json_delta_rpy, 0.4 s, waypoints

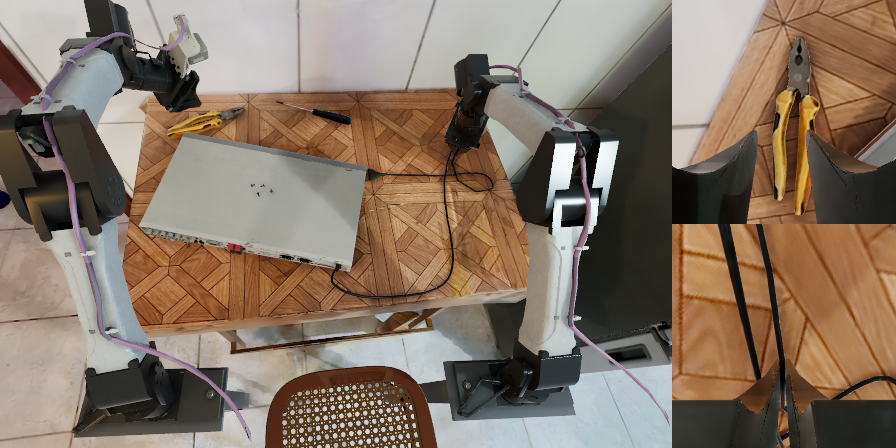R 537 -315 19, 35 -33 -88, -49 -86 12, 4. L 595 317 107, 56 -56 -61, -81 -54 -25, 36. Camera -16 70 681, 45 -9 -89, -3 -100 9

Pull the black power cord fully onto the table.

{"right": {"position": {"x": 1.2, "y": -2.1, "z": 1.5}, "rotation": {"roll": -0.6, "pitch": -0.2, "yaw": -0.4}, "grip": 0.00}, "left": {"position": {"x": 0.1, "y": -0.1, "z": 0.2}, "rotation": {"roll": -0.1, "pitch": 0.1, "yaw": 0.0}, "grip": 0.41}}
